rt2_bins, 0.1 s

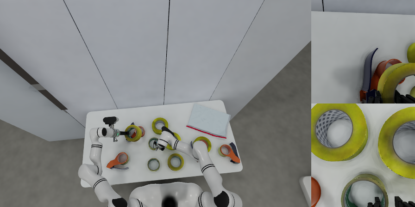R 360 24 55, 11 9 -99, -69 -71 -14, 25. L 459 254 135, 23 -31 -92, -11 -95 29, 21. Camera 59 47 1397, 45 -2 -90, -8 -100 -2

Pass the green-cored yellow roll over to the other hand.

0 127 127 137 128 128 128 148 128 128 128 128 128 128 255
